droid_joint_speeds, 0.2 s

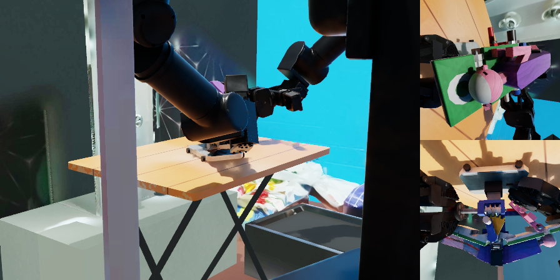R joints -57 -38 100 -60 49 -31 -40, 441 -38 89, 22 95 -24, 6 23 97, 8. L joints -25 44 -98 -98 39 -22 45, 323 33 31, 81 -44 -40, -47 -88 0, 20. Camera -696 858 311, 78 -60 -20, -61 -79 0

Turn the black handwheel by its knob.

[-0.01, 0.00, 0.00, 0.00, 0.00, -0.01, 0.01, 1.00, 0.00, 0.00, 0.00, 0.00, 0.00, -0.01, 0.00, 0.76]
